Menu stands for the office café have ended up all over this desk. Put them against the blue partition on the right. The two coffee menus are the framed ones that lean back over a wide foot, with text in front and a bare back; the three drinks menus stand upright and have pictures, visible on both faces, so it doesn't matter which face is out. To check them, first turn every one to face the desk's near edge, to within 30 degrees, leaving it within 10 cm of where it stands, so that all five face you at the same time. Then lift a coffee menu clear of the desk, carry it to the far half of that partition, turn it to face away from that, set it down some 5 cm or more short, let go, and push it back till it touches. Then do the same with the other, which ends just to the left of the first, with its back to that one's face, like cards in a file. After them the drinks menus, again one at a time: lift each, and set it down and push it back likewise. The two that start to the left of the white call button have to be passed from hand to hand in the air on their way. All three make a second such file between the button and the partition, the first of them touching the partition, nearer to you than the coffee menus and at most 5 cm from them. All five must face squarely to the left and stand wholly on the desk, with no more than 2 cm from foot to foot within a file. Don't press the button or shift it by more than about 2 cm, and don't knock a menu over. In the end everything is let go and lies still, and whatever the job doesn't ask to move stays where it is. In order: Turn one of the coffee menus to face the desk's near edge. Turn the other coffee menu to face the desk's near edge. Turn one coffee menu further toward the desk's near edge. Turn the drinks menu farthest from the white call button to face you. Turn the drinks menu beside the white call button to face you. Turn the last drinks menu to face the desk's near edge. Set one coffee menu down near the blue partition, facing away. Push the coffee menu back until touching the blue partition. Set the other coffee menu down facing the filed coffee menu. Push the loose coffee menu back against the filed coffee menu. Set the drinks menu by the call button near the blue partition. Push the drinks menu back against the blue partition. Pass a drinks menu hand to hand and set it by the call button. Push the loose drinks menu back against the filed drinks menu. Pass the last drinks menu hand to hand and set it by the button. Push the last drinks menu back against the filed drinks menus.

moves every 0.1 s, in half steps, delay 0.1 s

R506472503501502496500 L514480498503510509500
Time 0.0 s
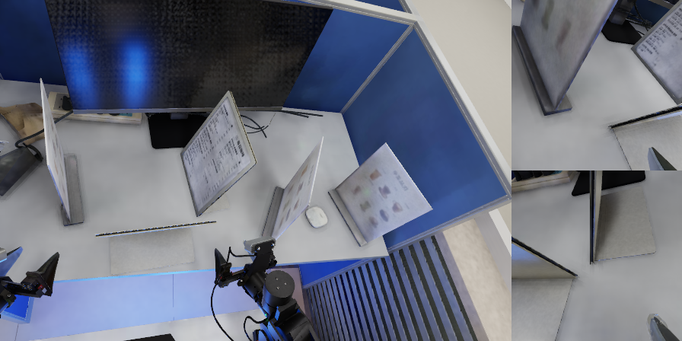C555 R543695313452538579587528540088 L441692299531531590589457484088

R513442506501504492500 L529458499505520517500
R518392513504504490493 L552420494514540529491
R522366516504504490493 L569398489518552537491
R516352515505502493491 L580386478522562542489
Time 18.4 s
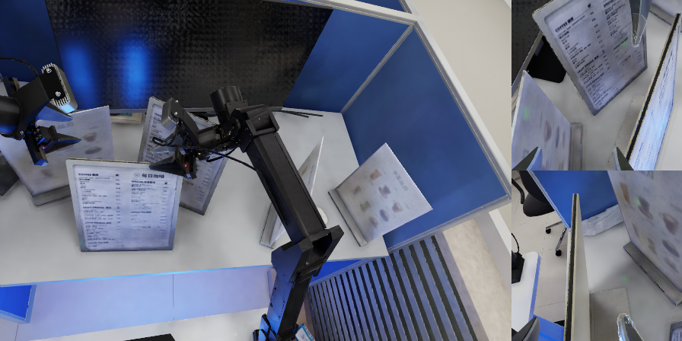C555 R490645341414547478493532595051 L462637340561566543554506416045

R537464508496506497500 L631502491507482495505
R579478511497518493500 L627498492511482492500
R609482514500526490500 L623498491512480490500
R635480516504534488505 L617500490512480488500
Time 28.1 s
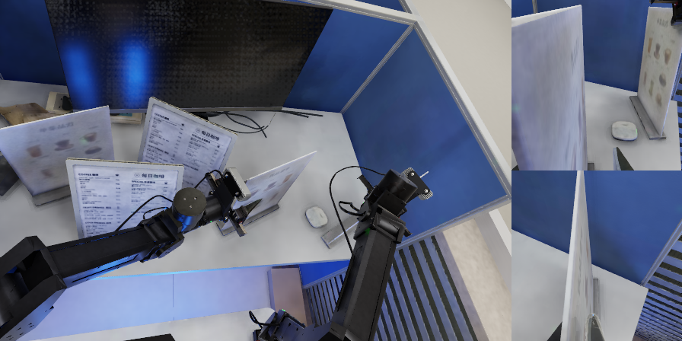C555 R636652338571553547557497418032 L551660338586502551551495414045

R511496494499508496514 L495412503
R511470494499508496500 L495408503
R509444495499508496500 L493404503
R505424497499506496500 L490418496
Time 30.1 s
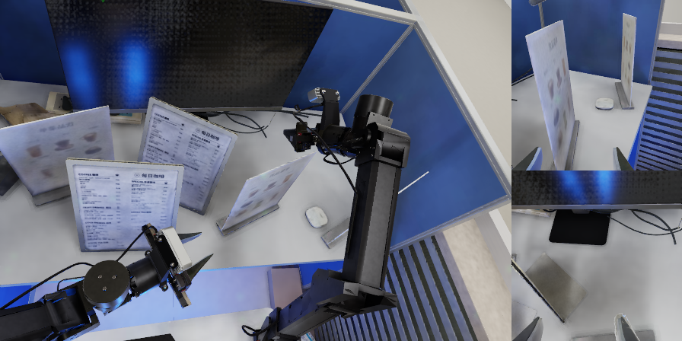C555 R556635365444566550580527554049 L523657300583503555555499417045

R361520532504428523500 L496500501
R368522527508434524500
R373524522510436526500
R402520515509452520500
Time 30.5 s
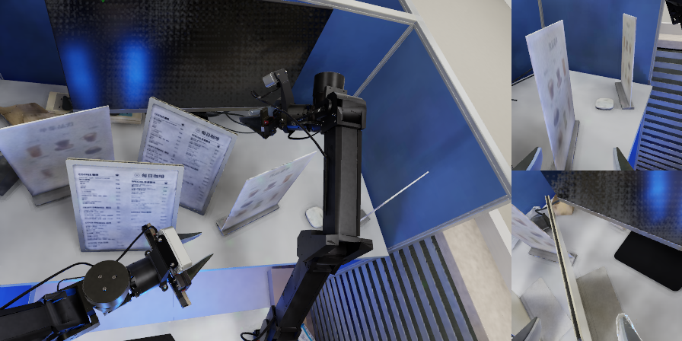C555 R530639372417552522543533584050 L522657300583503555555499417045

R430518505508466515500
R469510501505484507500
R492504501
R502506502
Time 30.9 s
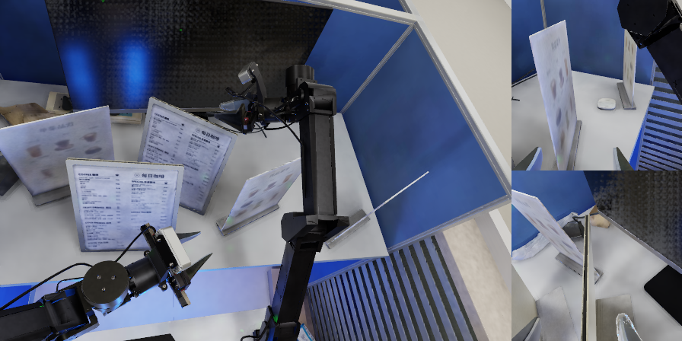C555 R520640373411544511527533590050 L522657300583503556556499417045

R502506500
R502508500
R502508502
R502506502
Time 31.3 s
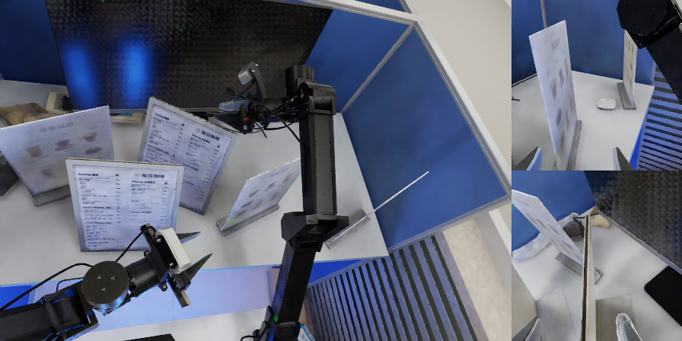C555 R520641373411544510527534590050 L522657300583503556556499417045

R502504500
R502506500
R502506500
R502504500
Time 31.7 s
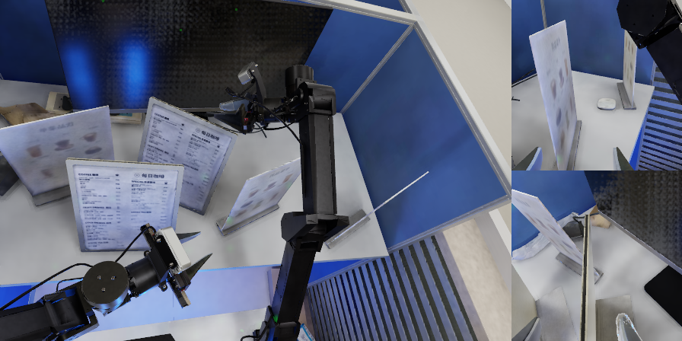C555 R520641373411544510527534590050 L522657300583503556556499417045

R504504501
R502504500
R502504500
R502504500
R502504500
R502504500
R504504501
R504504501
hold
R502504502
R502504502
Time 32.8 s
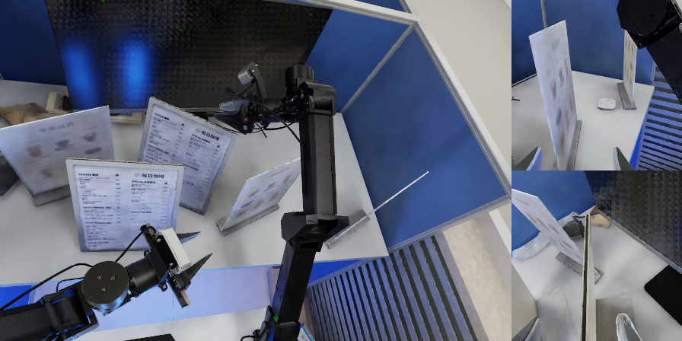C555 R521641373411544511527533590050 L522657300583503556556499417045

R502504502
R502506502
R502506502
R502516498496502497500
R503528494
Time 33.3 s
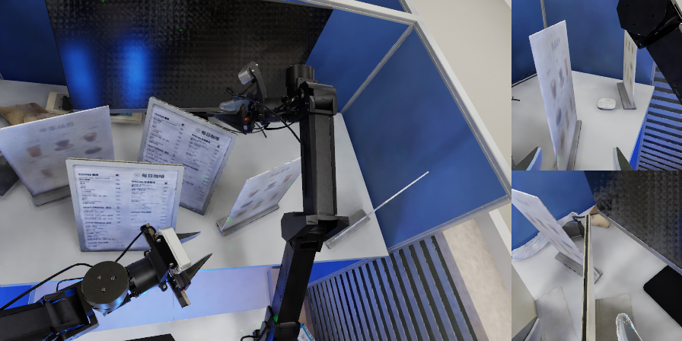C555 R521642372411545510527534590050 L522657300583503556556499417045

R500548488
R495560483
R494556485506502499500
R494548489506502499500
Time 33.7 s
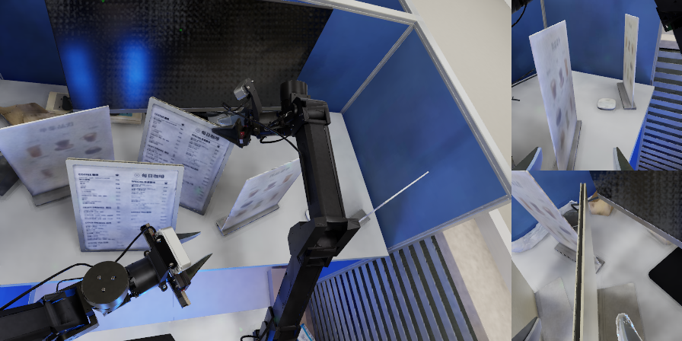C555 R521653369412546510528536589050 L522657300583503556556499417045

R497522495506500499460
R498506502504500499460
R500498502502500500463
R500498502500502500483
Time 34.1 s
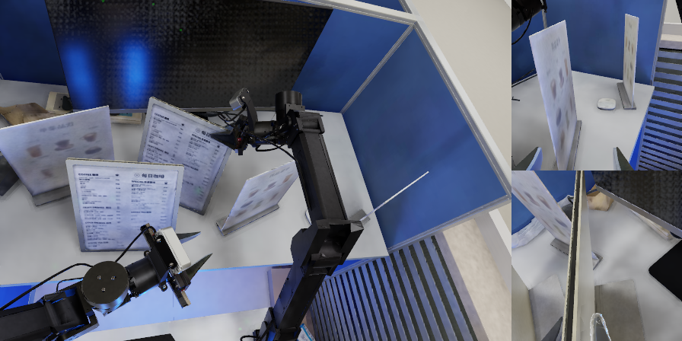C555 R520656368412545511528534590005 L522657300583503556556499417045

hold
hold
hold
R493480493501496508496
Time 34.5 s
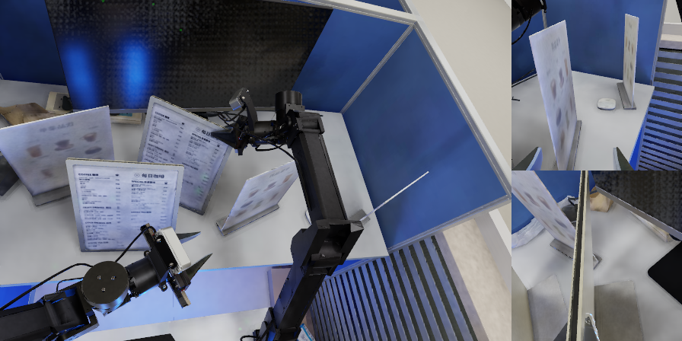C555 R520656368412545511528533590005 L522657300583503556556499417045

R486460486501492518496
R482422483500490522496
R481384479502486527496
R479378476503486529496
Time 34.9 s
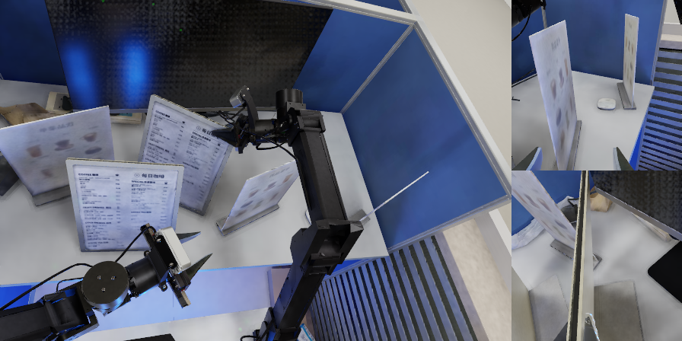C555 R520650368412546511529534590005 L522657300583503556556499417045

R480394474501486529496
R481428477498486526496
R483450479498488522496
R485458479500488522496
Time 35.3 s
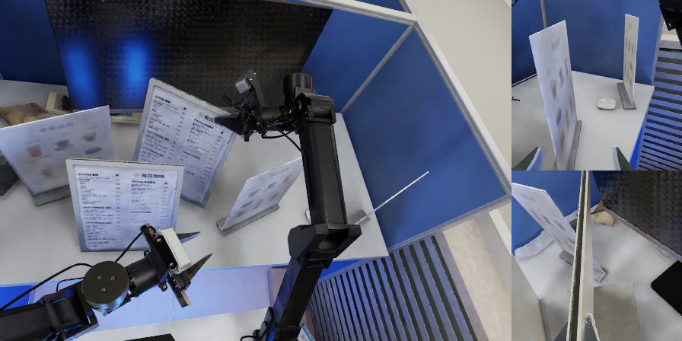C555 R520642368411544511528534590005 L522657300583503556556499417045

R485456481502488523496
R485456481502488523496
R483456481504488523496
R484456483504488523496
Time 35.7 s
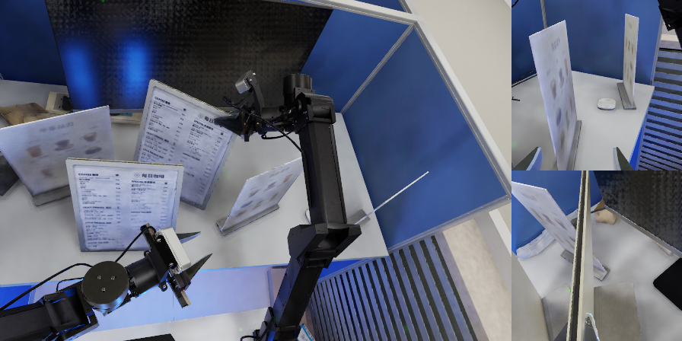C555 R520642368411544510528535590005 L522657300583503556556499417045

R484454483504488523496
R485452481504488523496
R485454481504488523496
R484454483504488523496
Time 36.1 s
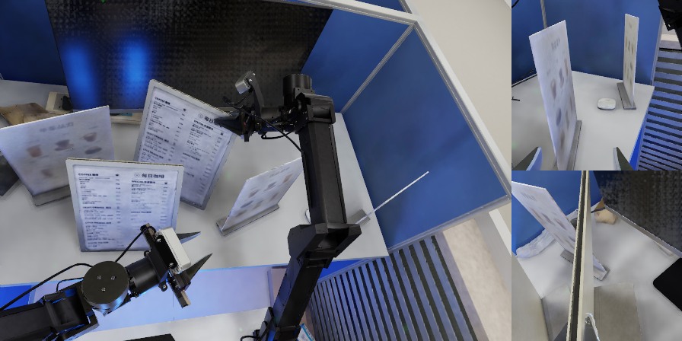C555 R520643368411544510528535590005 L522657300583503556556499417045

R482454483504488523496
R491450478507496519496
R498446473512506516496
R511434469512526512496
R521424471515542510496
R527424482516550513496
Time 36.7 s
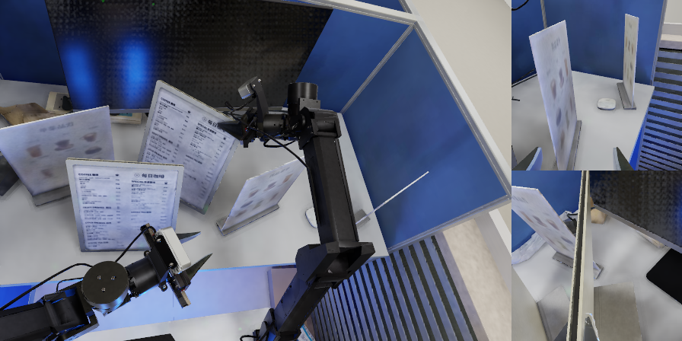C555 R524640363416547528545533583005 L522657300583503556556499417045

R527430494516552513496
R530438505517554511496
R533442509517556511496
R535440512518556511496
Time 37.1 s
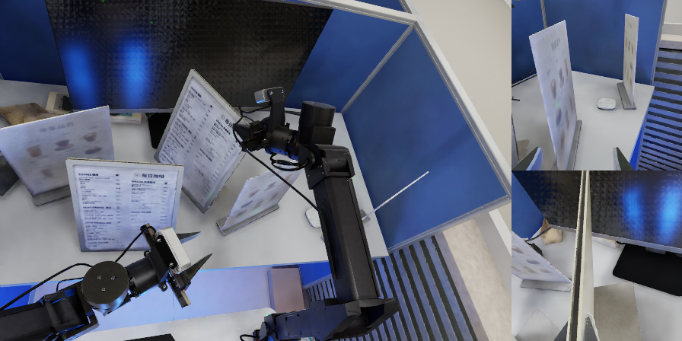C555 R532637362434547558574531560005 L522657300583503556556499417045

R536436516522556512496
R539434522524558512496
R545434525524560512496
R550434530525562510496
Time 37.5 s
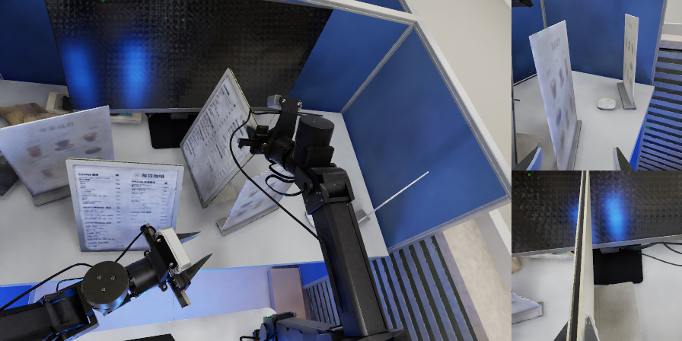C555 R540637362460548578591530528005 L522657300583503556556499417045

R555434533525564510496
R561436536527564510496
R567436539526566512496
R580438545527568510496
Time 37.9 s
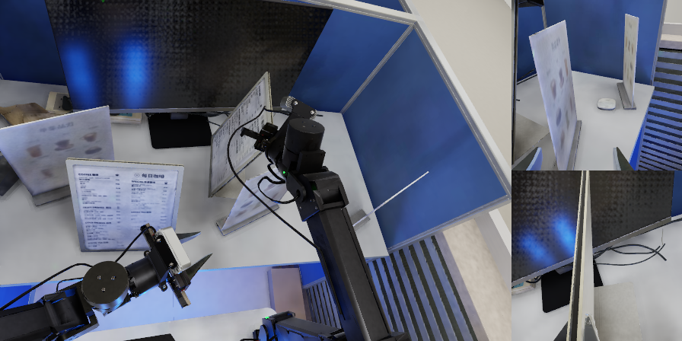C555 R550637365492548588596528493005 L522657300583503556556499417045

R591440549527568508496
R608436548527566506496
R624436548528564504496
R632434546526556502496
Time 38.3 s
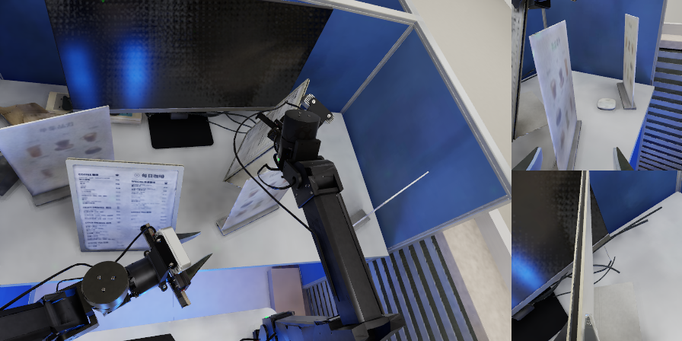C555 R567637373524547585587528460005 L522657300583503556556499417045

R635434542524546500496
R632432537525532498496
R628430537525522498496
R624428536525510496496
